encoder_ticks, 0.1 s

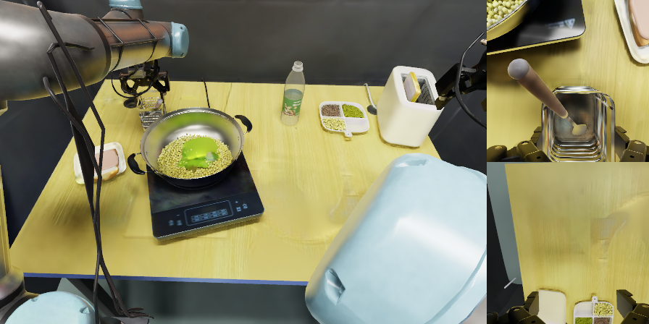R joints 51 -114 111 -99 -81 -38, 399 -398 339, 26 0 -97, 0 100 0, 88. L joints 82 -57 80 -113 -90 -15, 702 339 102, -1 0 -100, -13 99 0, 76. Camera -110 28 723, 67 1 -74, 2 -100 1
2629,751,3314,921,1132,1619,88,2980,1402,2962,761,1022,1876,76

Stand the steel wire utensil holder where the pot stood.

2629,751,3314,921,1132,1619,88,2980,1385,2941,793,1022,1876,36
